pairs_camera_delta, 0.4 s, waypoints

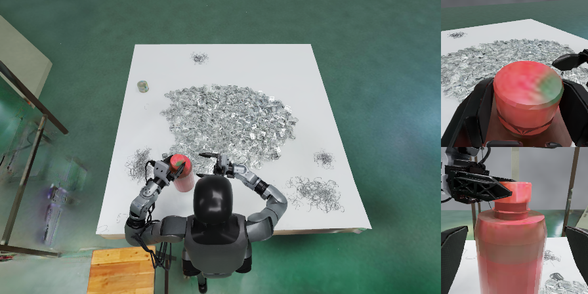R -83 72 991, -97 -18 -17, 7 -87 48, 81. L -169 54 965, 51 -68 53, 85 46 -25, 53. Camera 1126, 2 -48 -88

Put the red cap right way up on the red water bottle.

R: position x=+0 y=+0 z=+0 rotation rx=+0.3 ry=-0.2 rz=-0.1 grip=+1 | L: position x=+0 y=+5 z=+10 rotation rx=-0.4 ry=+7.3 rz=+15.0 grip=-41
